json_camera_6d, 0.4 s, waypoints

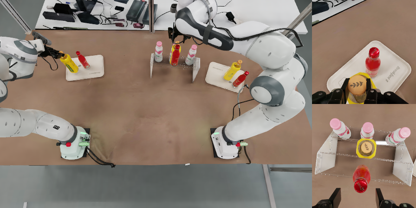R 132 -370 945, -2 29 96, 100 -2 3, 59. L -653 -345 1103, 33 -16 93, 81 55 -20, 29. Camera 1158, 2 -36 -93
{"right": {"position": [0.132, -0.370, 0.945], "rotation": [-0.022, -0.958, 0.286, 1.000, -0.016, 0.026], "gripper": 0.059}, "left": {"position": [-0.653, -0.345, 1.103], "rotation": [0.476, -0.823, -0.310, 0.815, 0.545, -0.196], "gripper": 0.029}}

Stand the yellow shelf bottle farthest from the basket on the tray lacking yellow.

{"right": {"position": [0.134, -0.363, 0.958], "rotation": [-0.023, -0.958, 0.285, 1.000, -0.016, 0.026], "gripper": 0.058}, "left": {"position": [-0.654, -0.342, 1.111], "rotation": [0.469, -0.830, -0.301, 0.821, 0.536, -0.199], "gripper": 0.000}}
